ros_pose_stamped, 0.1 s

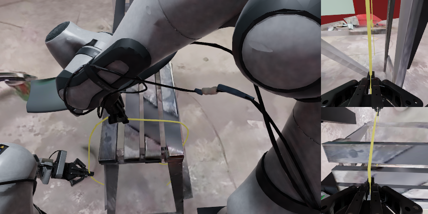R 325 51 977, -2 -34 -94, 100 0 -2, 6. L 336 253 529, 1 -90 -43, -100 1 -4, 6. Camera -128 -18 1605, 62 -7 -78, -7 -100 3
right_pose: {position: {x: 0.3253, y: 0.0512, z: 0.9771}, orientation: {x: 0.696, y: 0.698, z: -0.129, w: 0.112}}
right_gripper: {position: 0.0057}
left_pose: {position: {x: 0.3356, y: 0.2526, z: 0.5295}, orientation: {x: 0.588, y: -0.609, z: 0.386, w: 0.367}}
left_gripper: {position: 0.0056}

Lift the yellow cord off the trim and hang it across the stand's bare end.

right_pose: {position: {x: 0.3284, y: 0.0527, z: 0.9810}, orientation: {x: 0.696, y: 0.695, z: -0.126, w: 0.128}}
right_gripper: {position: 0.0003}
left_pose: {position: {x: 0.3308, y: 0.2483, z: 0.5273}, orientation: {x: 0.597, y: -0.602, z: 0.373, w: 0.377}}
left_gripper: {position: 0.0004}
